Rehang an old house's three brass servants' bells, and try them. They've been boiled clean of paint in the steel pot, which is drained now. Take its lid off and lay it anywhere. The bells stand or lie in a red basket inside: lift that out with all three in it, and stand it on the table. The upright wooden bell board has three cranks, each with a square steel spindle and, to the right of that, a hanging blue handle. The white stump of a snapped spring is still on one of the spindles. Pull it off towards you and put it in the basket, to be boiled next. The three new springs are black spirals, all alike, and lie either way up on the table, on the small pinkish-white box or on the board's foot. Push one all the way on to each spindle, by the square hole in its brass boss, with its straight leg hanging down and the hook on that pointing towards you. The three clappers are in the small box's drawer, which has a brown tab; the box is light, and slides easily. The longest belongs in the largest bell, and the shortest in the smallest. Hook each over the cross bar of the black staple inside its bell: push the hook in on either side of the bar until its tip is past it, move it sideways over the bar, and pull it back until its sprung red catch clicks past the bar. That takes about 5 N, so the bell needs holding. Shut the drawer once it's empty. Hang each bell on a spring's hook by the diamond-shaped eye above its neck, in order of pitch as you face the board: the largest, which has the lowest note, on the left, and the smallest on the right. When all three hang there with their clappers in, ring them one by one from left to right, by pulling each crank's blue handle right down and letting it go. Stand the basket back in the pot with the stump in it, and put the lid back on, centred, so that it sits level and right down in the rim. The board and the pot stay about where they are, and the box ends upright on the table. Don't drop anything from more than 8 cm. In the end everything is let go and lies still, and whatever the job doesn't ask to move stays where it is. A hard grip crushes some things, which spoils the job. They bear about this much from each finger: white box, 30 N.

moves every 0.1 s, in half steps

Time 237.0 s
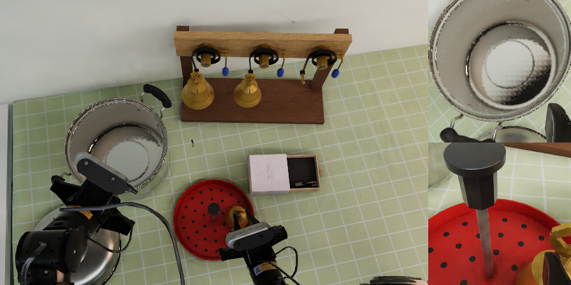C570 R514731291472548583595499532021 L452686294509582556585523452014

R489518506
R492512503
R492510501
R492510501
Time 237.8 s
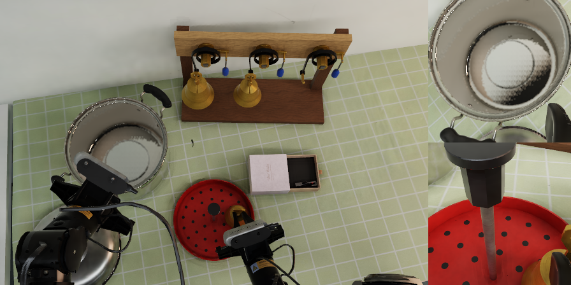C570 R513732292472549582595499532012 L452686294509582556585523452014

R500502500500500500489
R500502500500500500489
R500480498
R501458496
R514444504500502500490
R527432512502506502490
R549436523505512505490
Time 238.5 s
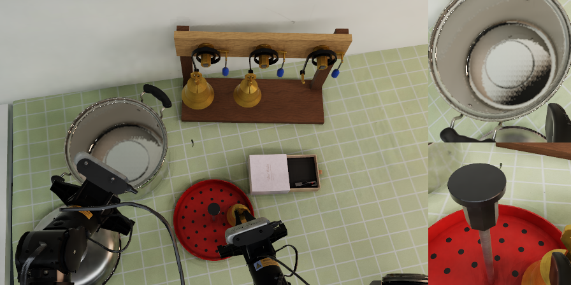C570 R515727292473551582595500532012 L452686294509582556585523452014

R572446531506518503490
R578458532506520501490
R586462535508520501490
R587464539508522501490
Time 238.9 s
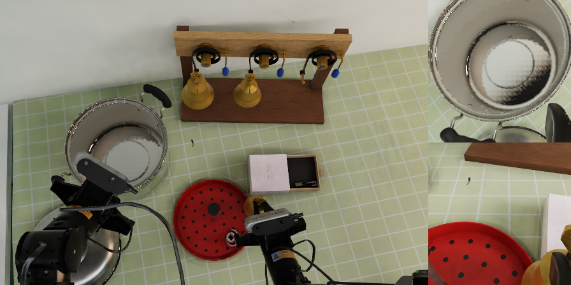C570 R525722296480550584597501523012 L452686294509582556585523452014

R593466542508522503490
R568470532508516503490
R568476534508516503490
R573478539508518503490
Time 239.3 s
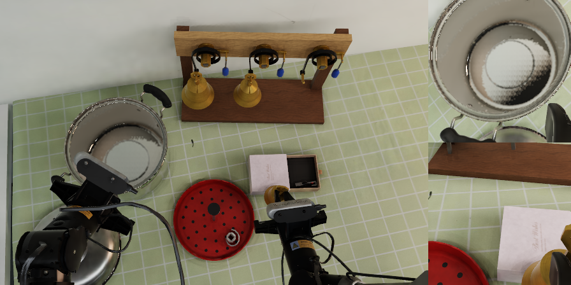C570 R537721302488550586599501513012 L452686295509582556585523452014

R582478545508520503490
R560480533506514503490
R558484533506514503490
R563486538504516503490
